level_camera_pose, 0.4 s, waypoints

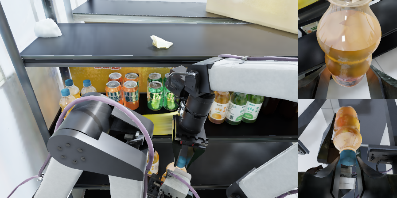R 87 461 361, -18 98 -5, 98 17 -10, 27. L 60 578 352, 35 20 91, 90 18 -39, 61. Camera 862, 0 59 81, 100 0 0
R522615340482598495598517490027 L515644338535520591590518461061

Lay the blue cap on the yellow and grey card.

R523605341480598496597521510000 L515644338535520592591518462021
